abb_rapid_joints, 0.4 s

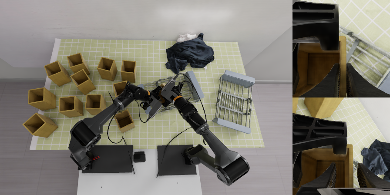R joints 28 70 -49 -18 22 -19, 335 -155 210, 74 24 -63, 63 -58 51, 31. L joints -43 109 -94 -30 52 107, 281 -116 171, 8 -60 -80, -62 59 -51, 6. Camera 3 0 982, 35 -5 -94, -4 -100 4
T_ROB_R: MoveAbsJ [27.8,69.6,-49.2,-18.3,22.3,-18.5], vmax, fine, tool0;
T_ROB_R: g_MoveTo 31.2;
T_ROB_L: MoveAbsJ [-43.4,108.6,-93.7,-30.2,52.3,106.6], vmax, fine, tool0;
T_ROB_L: g_MoveTo 6.2;

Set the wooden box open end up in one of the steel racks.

T_ROB_R: MoveAbsJ [27.5,69.3,-48.9,-18.6,21.4,-18.2], vmax, fine, tool0;
T_ROB_R: g_MoveTo 26.3;
T_ROB_L: g_MoveTo 0.0;
